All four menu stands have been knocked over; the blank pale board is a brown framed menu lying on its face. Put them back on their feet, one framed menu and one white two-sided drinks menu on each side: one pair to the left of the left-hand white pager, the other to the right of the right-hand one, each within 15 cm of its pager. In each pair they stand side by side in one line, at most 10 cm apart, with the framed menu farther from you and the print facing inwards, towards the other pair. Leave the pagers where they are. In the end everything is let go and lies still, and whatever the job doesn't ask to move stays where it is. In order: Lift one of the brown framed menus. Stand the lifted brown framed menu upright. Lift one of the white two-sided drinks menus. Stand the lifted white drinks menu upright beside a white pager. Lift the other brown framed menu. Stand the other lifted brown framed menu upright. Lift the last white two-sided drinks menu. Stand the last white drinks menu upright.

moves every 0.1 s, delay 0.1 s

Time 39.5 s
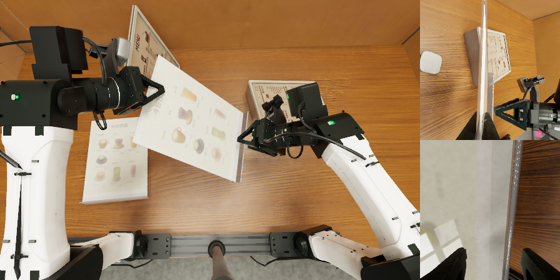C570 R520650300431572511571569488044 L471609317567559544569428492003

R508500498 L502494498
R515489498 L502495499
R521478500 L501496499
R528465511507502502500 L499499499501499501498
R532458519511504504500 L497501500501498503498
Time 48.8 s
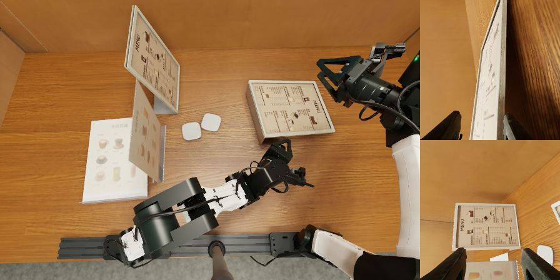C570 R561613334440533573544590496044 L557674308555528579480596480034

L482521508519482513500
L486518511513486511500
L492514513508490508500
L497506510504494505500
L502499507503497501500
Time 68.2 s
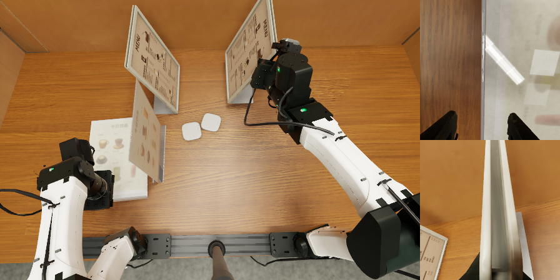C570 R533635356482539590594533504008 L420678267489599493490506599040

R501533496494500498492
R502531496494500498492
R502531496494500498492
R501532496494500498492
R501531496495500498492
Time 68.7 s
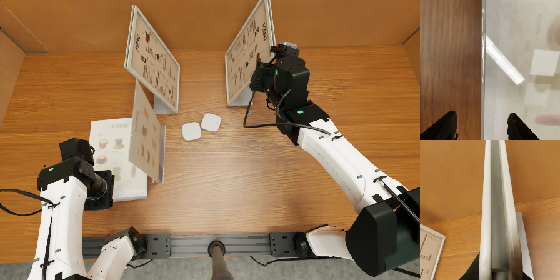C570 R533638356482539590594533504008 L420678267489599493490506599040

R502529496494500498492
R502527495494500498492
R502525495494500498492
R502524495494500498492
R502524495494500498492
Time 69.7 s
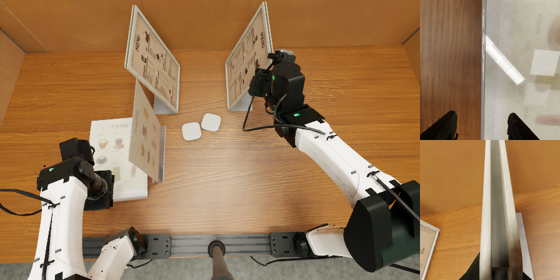C570 R533644356483543589595532503008 L420678267489599493490506599040

R500504499
R501504499499500499537 L500503498
R501504499499500499537 L500507497
R501508497497500499524 L499513495
R501512497495500498500 L498517496
R502511494495500498500 L496520498
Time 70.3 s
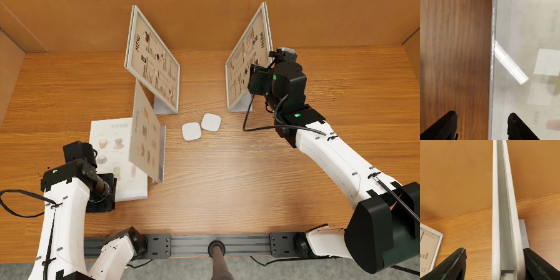C570 R533642356483541590594533504044 L421682265490599491490508599040

R502505492497500499500 L495520499
R502500490 L495519500
R503499487 L496519500
R503502486 L496516500
R502505486 L496513500
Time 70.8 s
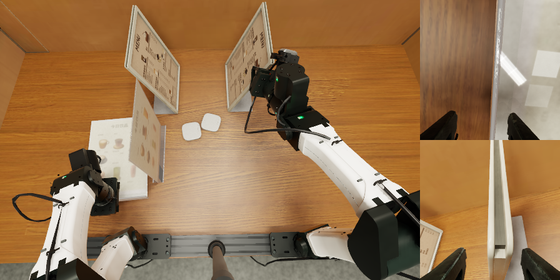C570 R534640353483541590594533503044 L420691264490599491489507599040

R502505487 L496508501
R501505487 L496506502
R500506490 L496503503
R499508493 L497502502
R499510495497500499500 L497502502
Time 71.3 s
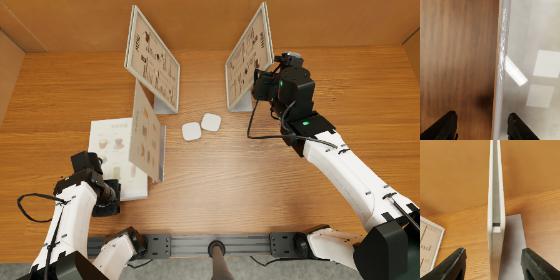C570 R535638350482540590594533504044 L420693263490599491489508599040

R499512496497500499500 L497502502
R500508497 L497502502
R500504499 L497502502
L498502502
L498502501
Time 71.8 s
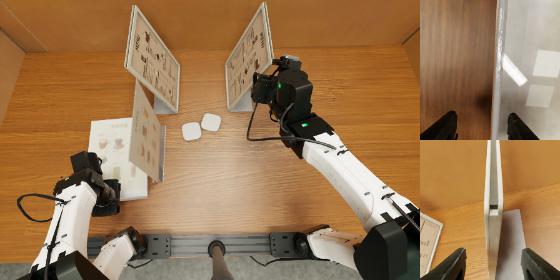C570 R534641348483543589595532503044 L420693263490599492490507599040

L498501501
L498501501
R502498494 L498501501501500501460
R503495488 L499501500501500500460
R507478479499498502500 L500501498499500500486
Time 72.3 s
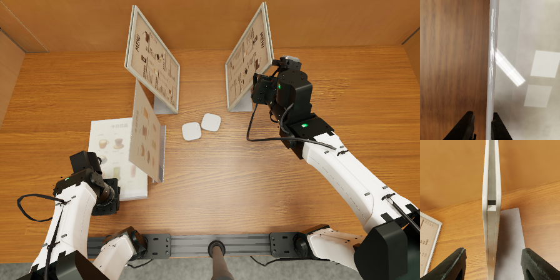C570 R535641347483544588595531503044 L419693264489599494490505599003

R510460474499495504500 L500501497
R512437472498490509500 L500501497
R513416476499485513500 L500501497
R505401478501480518500 L500498498
R494400476501474522500 L500495498
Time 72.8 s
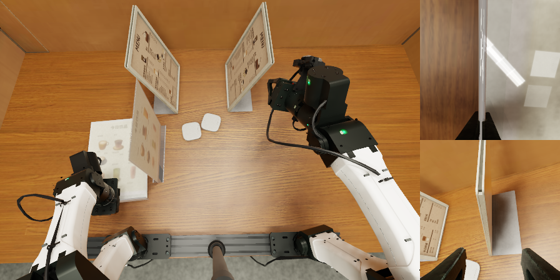C570 R543623334473553580592539505044 L419693264489599494490505599004

R486403475502471523500 L499487499
R483406476503470524500 L499478500
R483410477505471522500 L498465503502500500497
R486414475507473521500 L496457509504500501497
R490419471509476518500 L490448525512500501497
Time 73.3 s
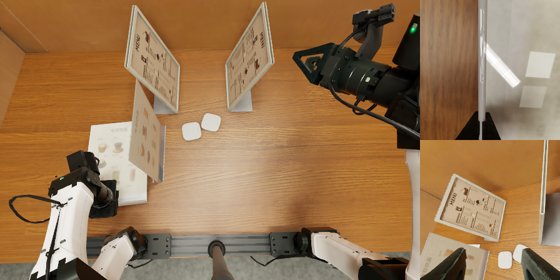C570 R541587323439542568573563527044 L421687260493599486490513599004

R493424467510479516500 L484442543521500501497
R494438469510482513500 L479433555529500501497
R496449473510484511500 L480428556531502500497
R497466480507487508500 L482424553532504501497
R498477487505490506500 L484422550533506501497
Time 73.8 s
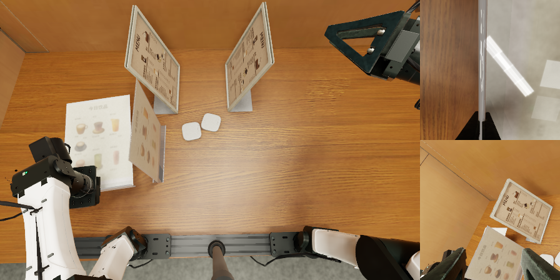C570 R540563311422523558555570545044 L412664275491599512486487598004

R499487494503493504500 L487419548533509503497
R500492499502495502500 L491417545532511505497
R501495501502497502500 L500414544532515507497
R502496503502497501500 L506413541531518509497
R502498502502498501500 L516412538530521510497
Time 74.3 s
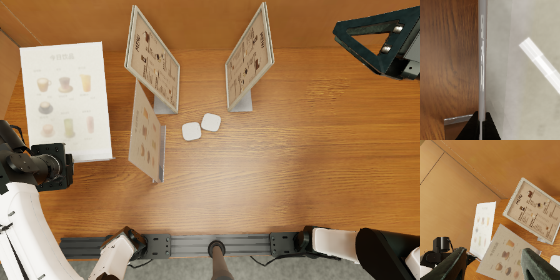C570 R539561310420521556552571548044 L407640288487590541496458591004

R502498502 L524411536529523512497
R502498502 L535412533529526513497
R501500502 L544413529528528513497
R501501502 L553419527526532513497
R500501502 L558423526525534513497
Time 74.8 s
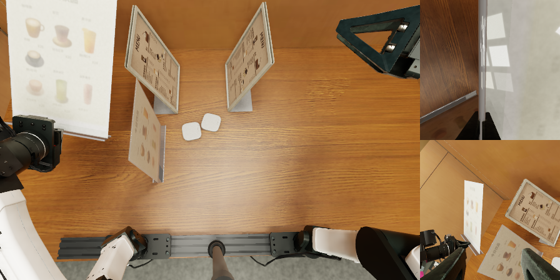C570 R540560310419520555550571550044 L416616300491575565527439574004

L563435525522537512497
L564445525519537511497
L566457523515538510497
L567463521514538509497
L569468518513538508497
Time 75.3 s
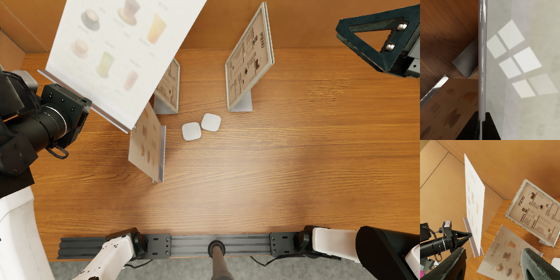C570 R540560310419520555550571550044 L438606310514568572563438547004

L571471515512539507497
L569474511512537506497
L566477507511535504497
L557478501511530502497
L550476499510526501497
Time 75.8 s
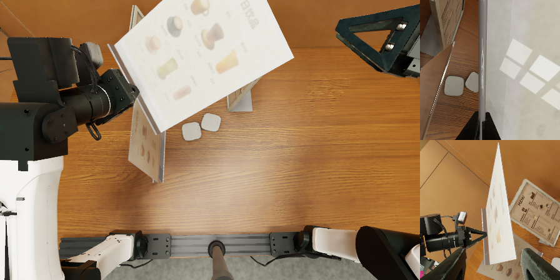C570 R540560310419520555550571550044 L461609316535571561583446515004

L538473497510520499497
L531472496510515497497
L522472494509511495497
L518471493509508494497
L515471494508507494497
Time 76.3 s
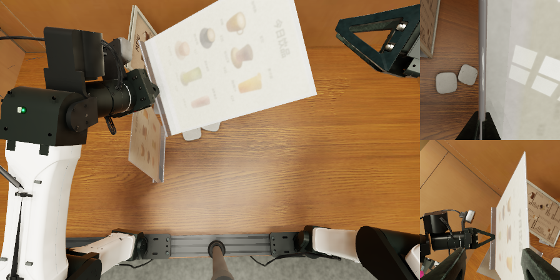C570 R540560310419520555550571550044 L468610317540572557586449503004

L515471494508507494497
L515471494508506494497
L515471494508506493497
L513475494507506494497
L509482495505504495497
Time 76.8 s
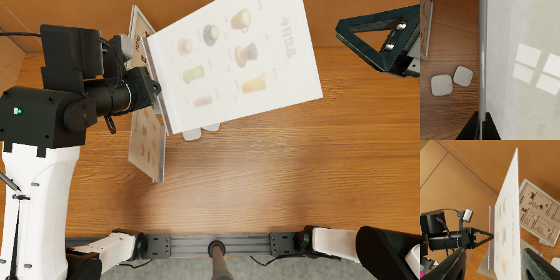C570 R540560310419520555551571550044 L470606317545569557585447498004

L505487496504502497497
L502491497503501498497
L500494497
L499496498
L499498499
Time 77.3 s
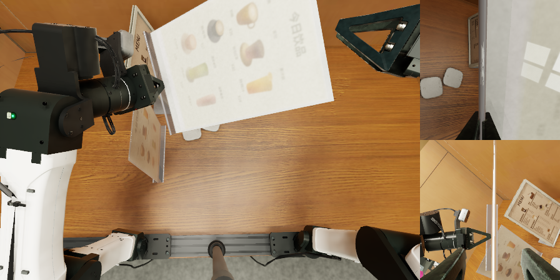C570 R540560310419520555551571550044 L472603316548565559583444494004

hold
L499502501
L499502501
L499502501
L499502501
L499502501
L499502501
L499502501
L499502501
L499502501
L499502501
L500502501
R495500502500500500489 L500502501
R489500505500500500489 L500502501
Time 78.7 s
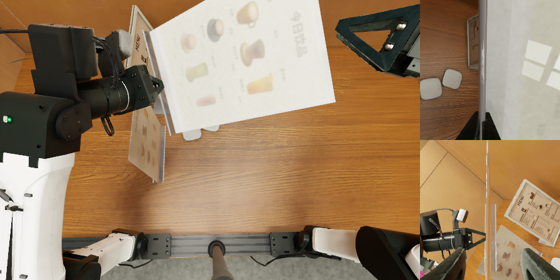C570 R540560311419519555551570550039 L472602316548565559583444494004

R480502510499500500495 L499502501
R474504513 L499502501
R475506514497502500500 L499502501
R479507515496503500500
R485506512497503501500
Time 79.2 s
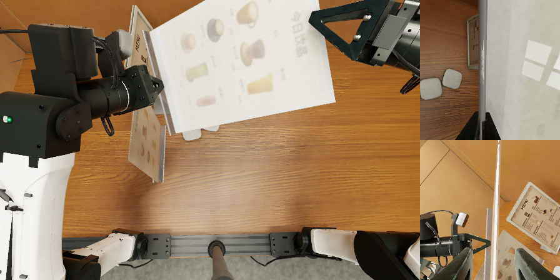C570 R530561315418519554551568553034 L472602316548565559583444494004

R490505511497503501500
R495506507496503501500
R497502503497502500500
R498502502
R497500500
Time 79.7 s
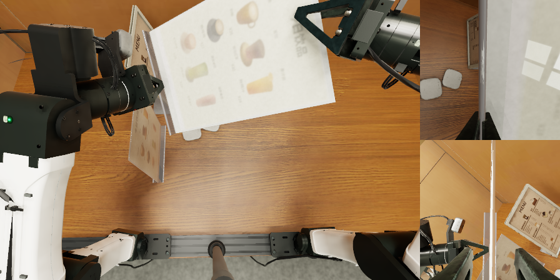C570 R528563318419520556552569550034 L472602316548565559583444494004

R497499500
R497498500
R498499501
hold
hold
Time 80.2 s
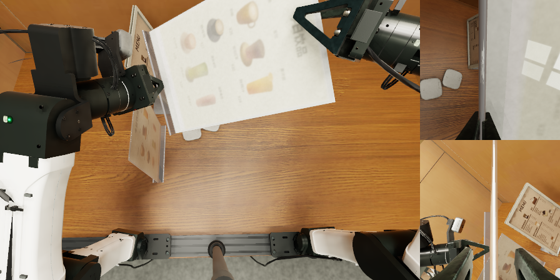C570 R528562318419520556552569550034 L472602316548565559583444494004

hold
hold
R500499499500500500466
R500499499500500500466
R500500500501500500490
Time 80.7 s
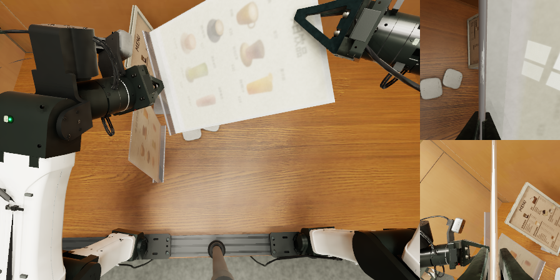C570 R528562318420521556552570549003 L472603316548565559583444494004

hold
hold
hold
hold
hold
hold
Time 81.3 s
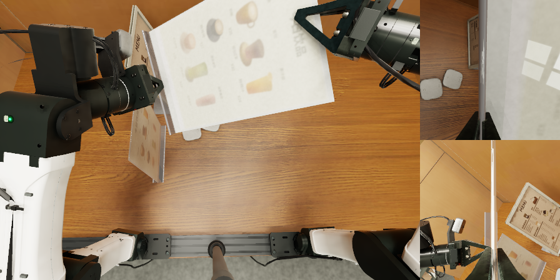C570 R527562318419520555551570549003 L472603316548565559583444494003

hold
R500499498
R500499498
R500499498
R500499498
R500499498
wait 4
L500500500500500500540
L500500500500500500540
L500500500500500501526
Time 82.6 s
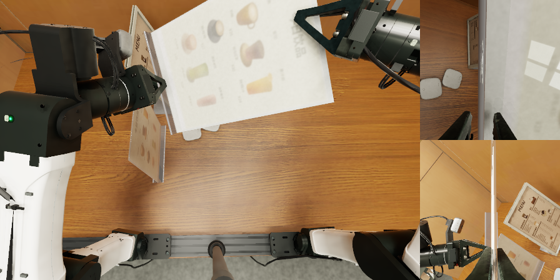C570 R528563319420521556553568550003 L472603316548565559582443495041

R499497498
R499497498498498503497
R499497498498498503497
R499497498499498502497
R499497498
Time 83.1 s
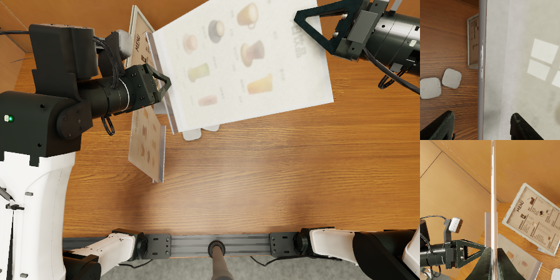C570 R527563318420521555553569550003 L472603316548565559582443495044

R500497499 L497497498
R501498500 L496495496
R501498500 L491489491
L487485487
R499502502499502499497 L484479483
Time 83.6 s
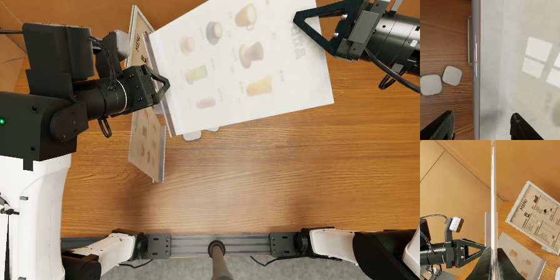C570 R527562318419520555551570550003 L470600313548566558583444496044

R499506503498503498497 L482477481
R498516507496506495497 L489480488502503501500
R496524509495508492497 L496485496503505503500
R495538509492510487497 L502494504502505503500
R496549510491513482497 L504499507501505503500
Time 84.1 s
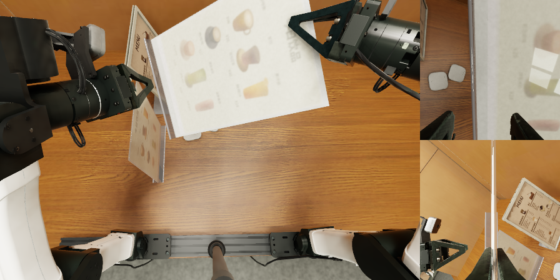C570 R525567318422528556556570543003 L466592308547566559584446493044

R498557507491515476497 L504501504500504502500
R502559503492516471497 L502501502500503502500
R507558498494516468497
R511555497495516466497
R517554499496516465497 L500501498
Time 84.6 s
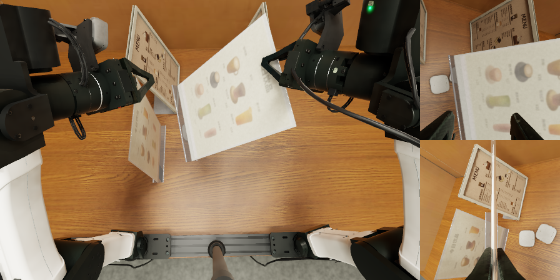C570 R521591316444560557581554522003 L466592310547566559585447492044

R521553502497516464497 L500502499
R524552506498515464497
R525551508498513464497
R524550509499511466497
R522552509499510468497
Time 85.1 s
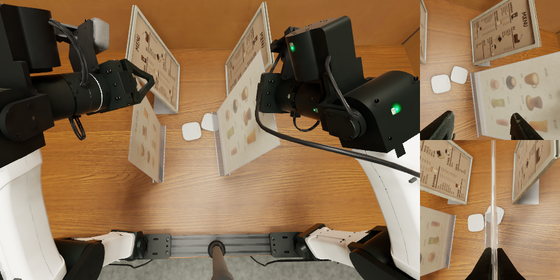C570 R525609315478579557598521508003 L466592310547567558585448491044

R518546507500507476497
R514538507502505484497
R513529504502503489497
R512521499503502491497
R512511497504502493497
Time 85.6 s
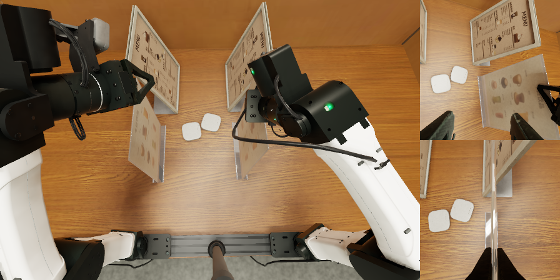C570 R526626317494584555600505504003 L466592310547567558585448491044

R511505497504501494497
R511503498503501494497
R510502498503501494497
R510501499503501494497
R510501499503501494497
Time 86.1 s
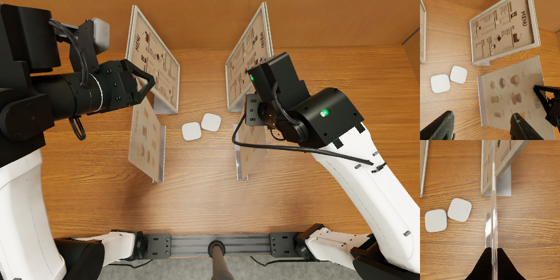C570 R527627317494583555600505504003 L467592310547566558585448490044

R510500499503501494497
R510500498503501494497
R509500499502501494497
R506500499502500496497
R503501500501500497497
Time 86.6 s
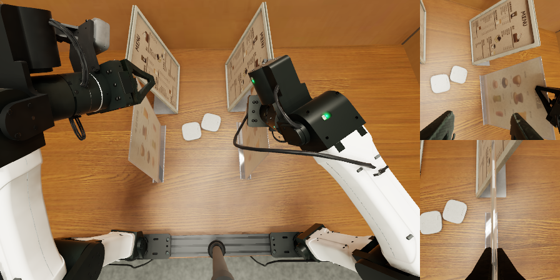C570 R529627317498582557600501502003 L467592310547566558585448490044

hold
hold
hold
hold
hold
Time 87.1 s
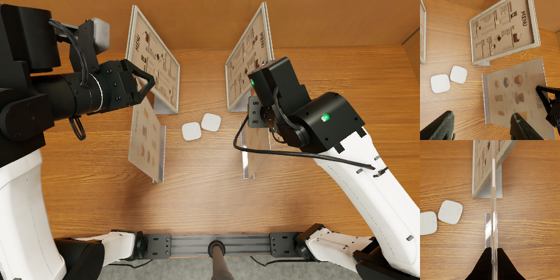C570 R529627317499582558600500502003 L467592310547566558585448490044

R499502499497499500497
R498505498495499500497
R497509496490499500497
R494511496487499502497
R493515497485499503497
R494522495481500503497
R495527493480500502497
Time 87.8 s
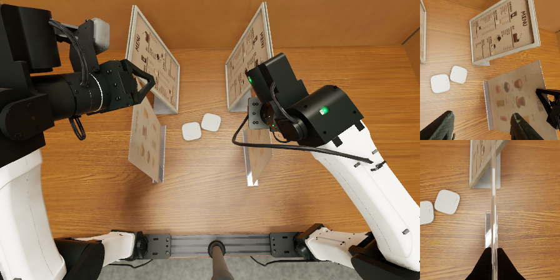C570 R530628315501586551600497503003 L467592310547566558585448490044

R495531492479500502497
R495533490480500502497
R495534489480500502497
R495534488480499502497
R494534488481499501497
